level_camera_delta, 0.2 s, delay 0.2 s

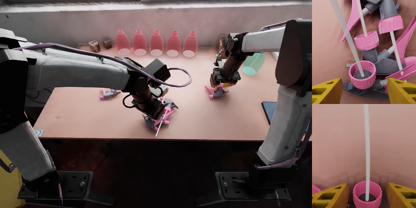R 301 535 500, 0 99 14, 100 -1 4, 42. L -17 502 331, 19 96 20, 81 -4 -58, 48. Camera 558, 0 81 59, 100 0 0

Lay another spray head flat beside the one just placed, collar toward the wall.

R500476499500500500499 L506516510502498499501
